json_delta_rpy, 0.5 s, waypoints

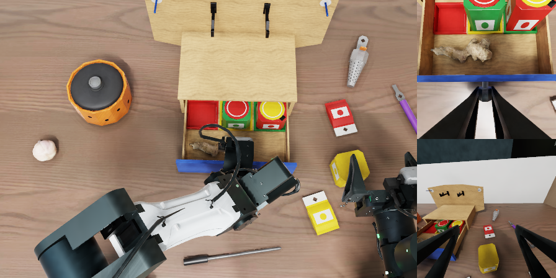R 242 -245 193, 100 5 -7, 5 -100 -3, 91. L 250 -4 46, 50 0 -87, -3 -100 -1, 20. Camera 11 34 915, 35 2 -94, 1 -100 -2

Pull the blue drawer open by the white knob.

{"right": {"position": {"x": 0.0, "y": 0.0, "z": 0.1}}, "left": {"position": {"x": -38.8, "y": 2.7, "z": 0.0}, "grip": 0.00}}
